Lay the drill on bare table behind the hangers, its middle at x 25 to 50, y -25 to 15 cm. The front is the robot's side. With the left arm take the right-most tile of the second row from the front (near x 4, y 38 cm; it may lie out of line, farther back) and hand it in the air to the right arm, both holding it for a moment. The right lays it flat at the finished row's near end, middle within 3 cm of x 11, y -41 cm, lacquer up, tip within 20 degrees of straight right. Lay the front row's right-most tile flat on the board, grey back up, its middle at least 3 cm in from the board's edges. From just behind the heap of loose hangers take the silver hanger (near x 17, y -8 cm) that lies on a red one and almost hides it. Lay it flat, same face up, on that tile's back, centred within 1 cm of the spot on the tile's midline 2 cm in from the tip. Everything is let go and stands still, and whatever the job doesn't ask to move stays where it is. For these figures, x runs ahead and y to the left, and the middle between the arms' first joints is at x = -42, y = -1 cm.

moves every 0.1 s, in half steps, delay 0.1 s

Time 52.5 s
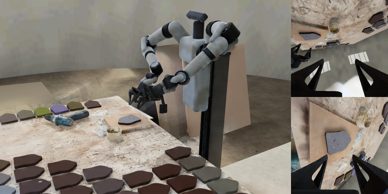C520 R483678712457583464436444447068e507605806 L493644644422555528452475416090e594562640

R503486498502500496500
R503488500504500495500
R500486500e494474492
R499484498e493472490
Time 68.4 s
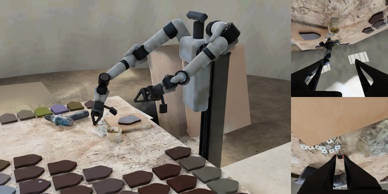C520 R429701702477597496505497400022e494610757 L493644644422555528452475416090e594562640

R502504503
R502504503
R501504502
R502504499
R501502502
R502502503
hold
R502504499
R502498499
R500494503
R501492502
R503488498
R500488500
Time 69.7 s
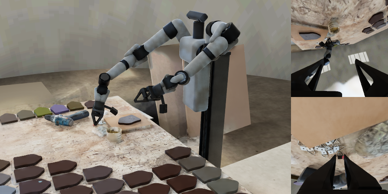C520 R430702701479598495505496400022e494610758 L493644644422555528452475416090e594562640

R497488502
R492488503
R491488504
R490490503
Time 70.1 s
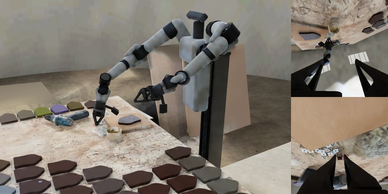C520 R431702701479598495505496400022e494610759 L493644644422555528452475416090e594562640

R490490503
R490488503
R493492500
R492494503
R493494500
R496494498
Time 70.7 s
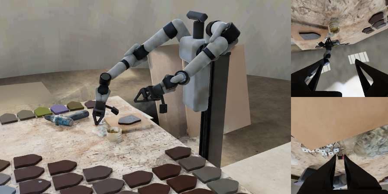C520 R431701701479598495505496400022e494610759 L493644644422555528452475416090e594562640

hold
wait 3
R500494500
R500488500
R494486499505500496509
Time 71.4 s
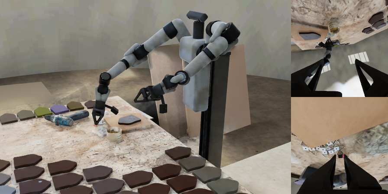C520 R430700701478598496505497400022e494610758 L493644644422555528452475416090e594562640

R490492497510500493509
R492496493510500493506
R505498476504496492500
R506504478506496491500
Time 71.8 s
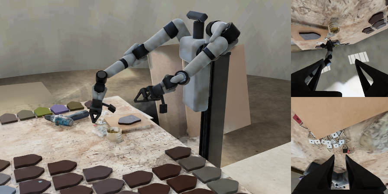C520 R427698703481598502503503400030e494609752 L493644644422555528452475416090e594562640

R505514486507498490500
R520534493506498491500
R526538491501498492500
R518522494
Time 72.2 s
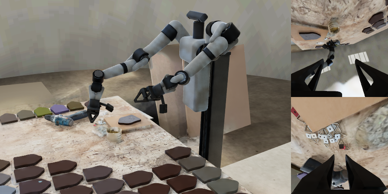C520 R426698701484599505504506400030e495615747 L493644644422555528452475416090e594562640

R508508494
R507504492
R507504492
R509508496
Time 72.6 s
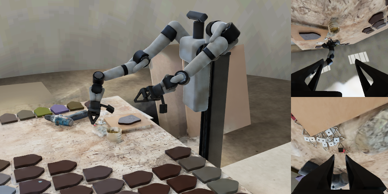C520 R426699701485599505504506400030e495617746 L493644644422555528452475416090e594562640

R509508496
R506504498
hold
hold
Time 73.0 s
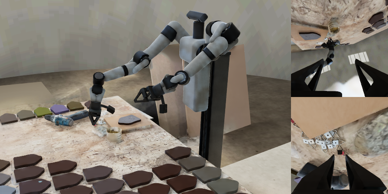C520 R428700700486599505505505400030e496617746 L493644644422555528452475416090e594562640

hold
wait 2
R500500500499500506500
R500502500498500511500
R491504514501502514500
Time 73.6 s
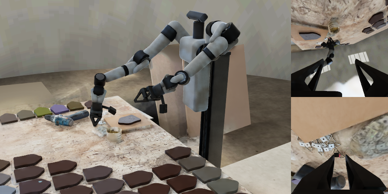C520 R430701697485599504507505400030e495617747 L493644644422555528452475416090e594562640

R482506526501504514500
R492512519502504506500
R502516509
R502514509
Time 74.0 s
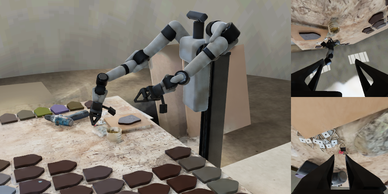C520 R426701700477597505505506400030e495618754 L493644644422555528452475416090e594562640

R499510506
R493510508
R490508510
R496508508
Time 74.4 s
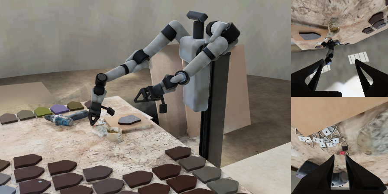C520 R424701701477597505505506400030e495617751 L493644644422555528452475416090e594562640

R499508506
R495508506
R494510509
R502510499
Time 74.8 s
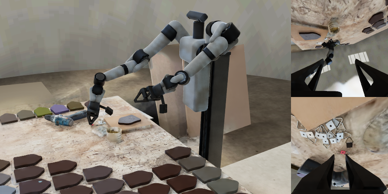C520 R422701703476597506504507400030e495616748 L493644644422555528452475416090e594562640

R504508495
R500510497
R502510499
R505510496
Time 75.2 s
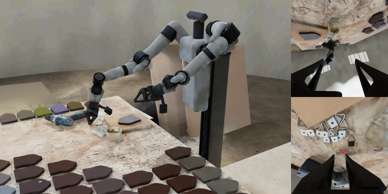C520 R421701704477597506504507400030e496618746 L493644644422555528452475416090e594562640

R505508494
R505508494
R508508494
R506508495
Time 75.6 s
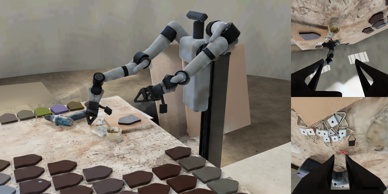C520 R421701703477597506504507400030e496618745 L493644644422555528452475416090e594562640

R503508500
R501506502
R504506502
R504508505
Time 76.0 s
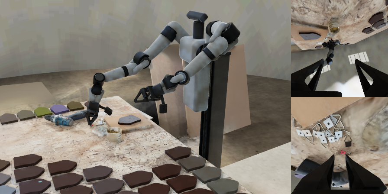C520 R422701702477597504505506400030e496618745 L493644644422555528452475416090e594562640

R504506502
R502506506
R502506506
R502506503
R502504503
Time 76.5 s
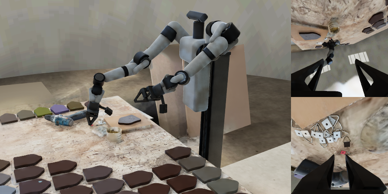C520 R422701701477597504505505400030e496618745 L493644644422555528452475416090e594562640

R502504503
R502504503
R500504507
R499504508
R496504515
R493504520
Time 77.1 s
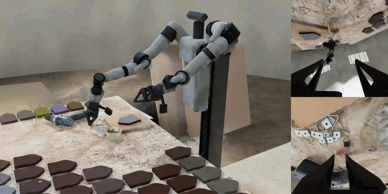C520 R422701701477597503505505400030e496618745 L493644644422555528452475416090e594562640

R493504520
R493504518
R499498508
R498492507
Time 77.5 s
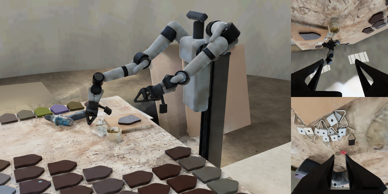C520 R420701704477597503505504400030e496618745 L493644644422555528452475416090e594562640

R500482507
R499472508
R498472501501496502500e496520545
R496472495497494502500e504552549
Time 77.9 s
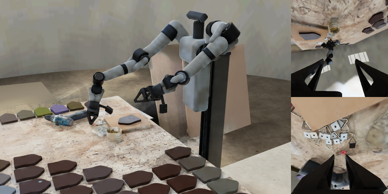C520 R423700704479598505506506400030e495615746 L493644644422555528452475416090e594562640

R511482484494488499500e506548541
R528494484498484494500
R513484480499490498500
R505474474497490502500
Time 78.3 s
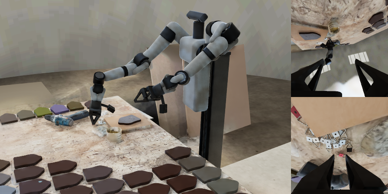C520 R427700703483599501512503401030e496622752 L493644644422555528452475416090e594562640

R505474474496490501500
R508476474496490501500
R504478479496492501500
R502484483497494502500
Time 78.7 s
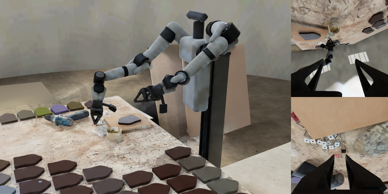C520 R430699700485599498518501402030e496623753 L493644644422555528452475416090e594562640

R499488488498496501500
R499490488e498492497
R496488488498496504500
R495486484496496505500
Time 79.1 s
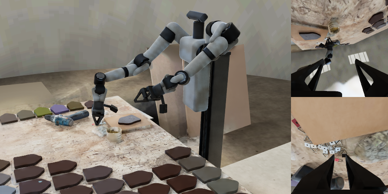C520 R432701700486599500519502402030e496624753 L493644644422555528452475416090e594562640

R495488484495496504500
R491490492
R490486493
R489480488
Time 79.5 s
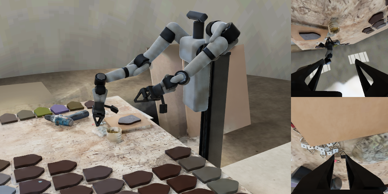C520 R432702700487599498520501402030e496624753 L493644644422555528452475416090e594562640

R489480488
R489478486
R489480488
R489480488
R489480488
R491484492
R492488496
R494490495
R496492498
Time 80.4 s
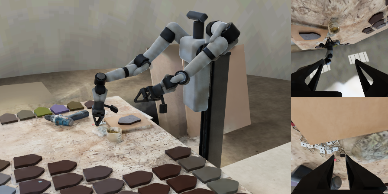C520 R432701699486599498520501402030e496624753 L493644644422555528452475416090e594562640

R499496498
hold
hold
hold
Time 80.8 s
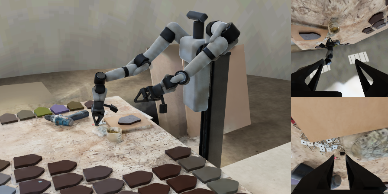C520 R431700699485599497521501402030e496623753 L493644644422555528452475416090e594562640

R503502498
R505504494
R505510494
R505514496
R505514494
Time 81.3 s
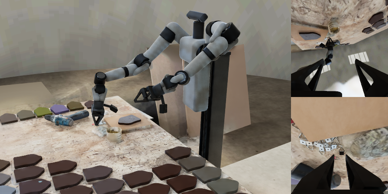C520 R431700698485599497521500402030e496623753 L493644644422555528452475416090e594562640

R505514496
R503514498
R502510499
R503508498
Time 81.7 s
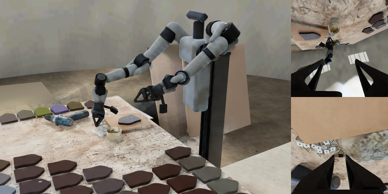C520 R431702698484599498521501402030e496623752 L493644644422555528452475416090e594562640

R504506499
R504506499
R503508500
R503506500
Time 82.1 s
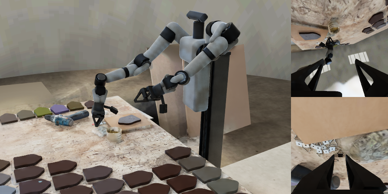C520 R431702698484599497521501402030e496623751 L493644644422555528452475416090e594562640

R503506500
R503506500
R501506502
R503506500
R503506500
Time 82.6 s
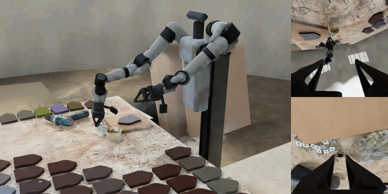C520 R431702698484599497521501402030e496623751 L493644644422555528452475416090e594562640

R504506502
R503506500
R503504500
hold
R501502502502500499495
R501502502500500500495
R502502503502500499492e501504504
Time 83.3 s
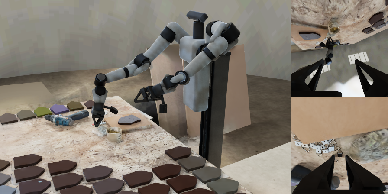C520 R431702697484599497521500402028e496623751 L493644644422555528452475416090e594562640

R503502500500500500492
R501502504502500499492
R502502503500500500492
R501502502500500500492
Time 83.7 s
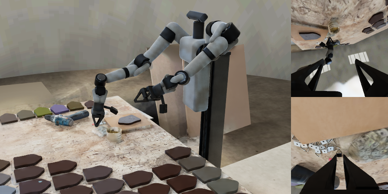C520 R431702697484599497520500402016e497623751 L493644644422555528452475416090e594562640

R503502500500500500494e498498501
hold
hold
hold
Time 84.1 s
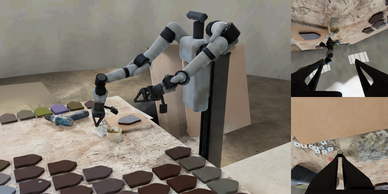C520 R432702697484599497521500402010e496623751 L493644644422555528452475416090e594562640

hold
hold
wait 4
R498496501
R497492500
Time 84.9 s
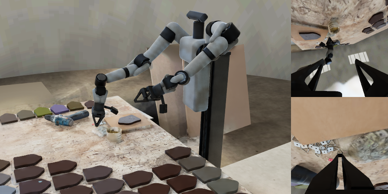C520 R432702697484599497520500402010e496623752 L493644644422555528452475416090e594562640

R496482498
R495474496
R495470496
R495468494
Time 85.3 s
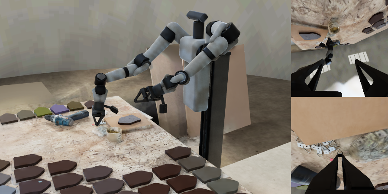C520 R432701698486599497519500402010e496623753 L493644644422555528452475416090e594562640

R496478495
R498488497
R498492494
R497490492
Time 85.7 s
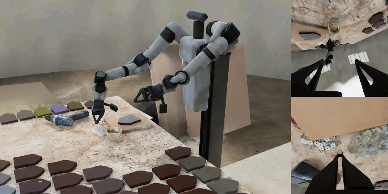C520 R432698698485599497519500402010e496623754 L493644644422555528452475416090e594562640

R498490491
R498490491
R498492494
R499496496
hold
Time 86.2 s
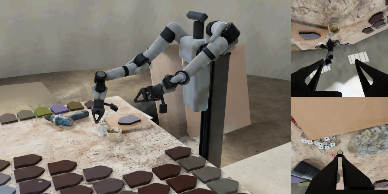C520 R432697697485599497520500402010e496624754 L493644644422555528452475416090e594562640

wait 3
R503490500500502500500
R507484500500506500500
R515476496500516500500
R519482508502528499500
R527486512500534497500
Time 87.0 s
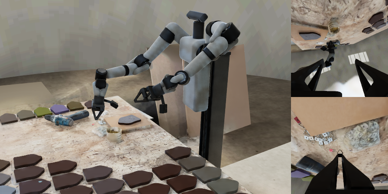C520 R432691695483599498513500401010e497626758 L493644644422555528452475416090e594562640

R526484511500536497500
R532488509500538497500e508514544
R535494506500538497500e504502545
R536498511503536498500
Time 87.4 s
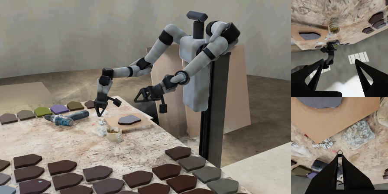C520 R438687695484599501488499401010e499633766 L493644644422555528452475416090e594562640

R530492513502538499500
R542498503499538498500e506504528
R551510504499536496500e503496528
R541504512500536497500
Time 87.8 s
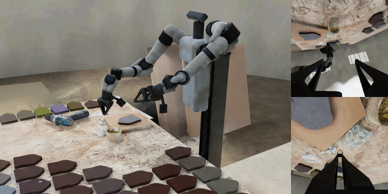C520 R447686696486599507461501408010e501634772 L493644644422555528452475416090e594562640

R529488508500540500500
R541496502502538499500e487466510
R545502504502536496500
R528490507500538500500
